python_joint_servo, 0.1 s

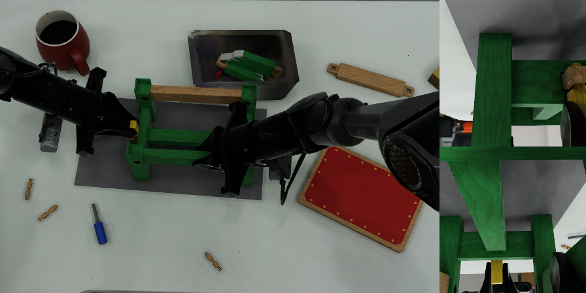R joints 31 142 -77 89 33 46, 336 57 88, 5 68 -73, -100 7 -1, 14. L joints 6 147 -84 -57 57 -39, 397 181 70, -3 -72 -70, 100 -4 0, 13. Camera -23 23 955, 40 1 -92, 2 -100 0
right.servo_j([0.533, 2.487, -1.337, 1.550, 0.570, 0.798])
right.gripper.move(0.014)
left.servo_j([0.101, 2.558, -1.463, -1.003, 0.989, -0.680])
left.gripper.move(0.013)

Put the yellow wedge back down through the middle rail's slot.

right.servo_j([0.527, 2.495, -1.329, 1.546, 0.570, 0.795])
right.gripper.move(0.000)
left.servo_j([0.097, 2.561, -1.456, -1.003, 0.964, -0.683])
left.gripper.move(0.028)
